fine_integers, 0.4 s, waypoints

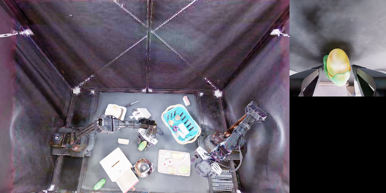R -170 -273 271, -37 43 -82, -76 -65 -1, 62. L -14 27 21, -45 29 -84, -61 -79 6, 51. Camera -232 11 1256, 44 1 -90, 3 -100 0
-16965,-27263,27134,-25253,11593,7827,6174,-1435,2710,2129,-27327,9663,8191,5061

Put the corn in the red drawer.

-17007,-27294,27137,-25340,11491,7854,6280,-1432,2616,2186,-27325,9739,8169,0
